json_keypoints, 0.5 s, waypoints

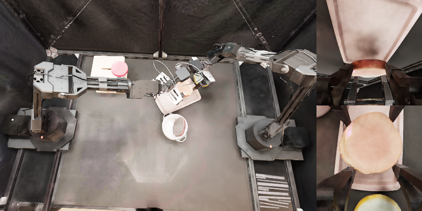R 244 -154 62, -35 52 -78, 83 56 0, 59. L 197 -91 78, 37 -49 -79, 82 58 2, 59. Camera -199 -5 871, 37 0 -93, 4 -100 2
{"right": {"points": [285.5, -216.6, 155.1, 211.0, -175.8, 61.6, 276.4, -131.8, 61.9]}, "left": {"points": [152.4, -31.7, 172.8, 228.9, -68.2, 79.1, 164.6, -113.7, 77.4]}}

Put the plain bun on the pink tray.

{"right": {"points": [280.4, -219.0, 147.2, 204.4, -177.5, 55.2, 269.2, -132.7, 55.6]}, "left": {"points": [154.8, -41.1, 170.7, 231.7, -81.0, 78.9, 167.6, -126.0, 78.2]}}
